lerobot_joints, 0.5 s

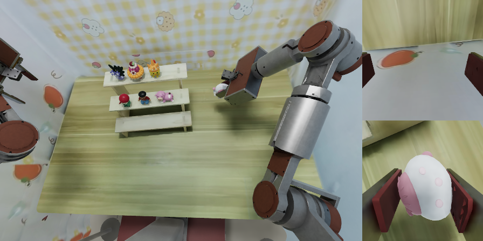R joints 131 -99 -69 -75 10 108 -81, 555 -204 120, 17 48 -86, 95 -30 2, 36. L joints 33 105 58 84 -134 125 127, 473 435 219, -1 3 -100, -100 0 1, 84. Camera 217 -140 627, 39 12 -91, 10 -99 -10
{"right_j1.pos": 131.2, "right_j2.pos": -99.2, "right_j3.pos": -68.5, "right_j4.pos": -74.9, "right_j5.pos": 10.2, "right_j6.pos": 107.5, "right_j7.pos": -81.2, "right_grip.pos": 42, "left_j1.pos": 32.8, "left_j2.pos": 105.5, "left_j3.pos": 58.1, "left_j4.pos": 84.1, "left_j5.pos": -133.7, "left_j6.pos": 124.9, "left_j7.pos": 127.4, "left_grip.pos": 100}

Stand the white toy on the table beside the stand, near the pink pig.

{"right_j1.pos": 123.4, "right_j2.pos": -100.8, "right_j3.pos": -60.8, "right_j4.pos": -75.4, "right_j5.pos": 4.2, "right_j6.pos": 103.1, "right_j7.pos": -90.8, "right_grip.pos": 29, "left_j1.pos": 32.9, "left_j2.pos": 105.8, "left_j3.pos": 58.2, "left_j4.pos": 84.1, "left_j5.pos": -133.7, "left_j6.pos": 124.9, "left_j7.pos": 127.2, "left_grip.pos": 100}
